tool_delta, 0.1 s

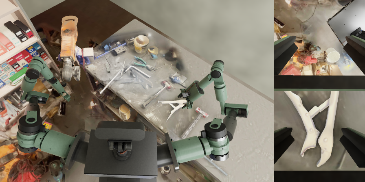R 325 1029 492, -33 94 -7, -21 0 98, 73. L -451 1004 511, 9 99 -10, 76 -13 -64, 75. Camera 1072, 2 87 49, 100 -2 0

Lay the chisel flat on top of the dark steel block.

R493501465500500501502 L519541467494506495484
